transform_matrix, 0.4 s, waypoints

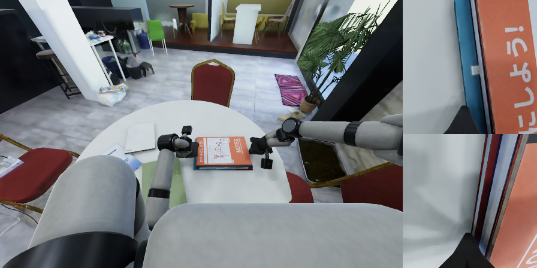R 490 -179 15, 24 33 -91, -8 94 32, 0. L 490 106 17, 47 -26 -84, -13 -97 23, 0. Base. Camera 64 60 590, 69 0 -72, 0 -100 0
right matrix: -0.968 -0.083 0.236 0.490 0.000 0.944 0.331 -0.179 -0.250 0.320 -0.914 0.015; gripper: 0.000
left matrix: 0.873 -0.131 0.470 0.490 -0.005 -0.965 -0.261 0.106 0.488 0.226 -0.843 0.017; gripper: 0.000
base: 0.000 0.000 0.000

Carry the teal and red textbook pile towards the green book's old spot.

right matrix: -0.966 -0.112 0.233 0.491 -0.012 0.919 0.394 -0.150 -0.259 0.378 -0.889 0.024
left matrix: 0.869 -0.180 0.461 0.489 -0.004 -0.934 -0.357 0.076 0.494 0.309 -0.813 0.024
